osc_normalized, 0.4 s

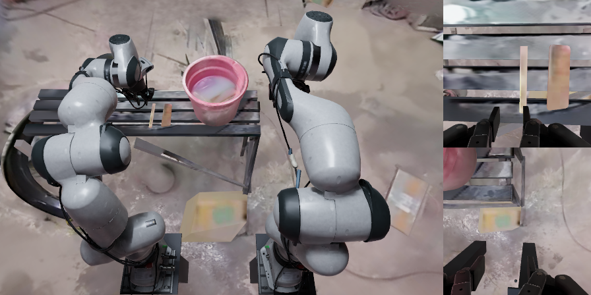R 460 -245 1250, -5 7 -100, 0 -100 -7, 56. L 606 339 1069, 1 4 -100, 1 -100 -4, 32. Camera -139 -18 2039, 47 0 -88, 0 -100 0

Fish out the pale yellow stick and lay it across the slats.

[0.000, 0.000, 0.000, 0.000, 0.000, 0.000, -0.23, 0.003, 0.001, -0.007, -0.006, -0.003, 0.001, 0.27]
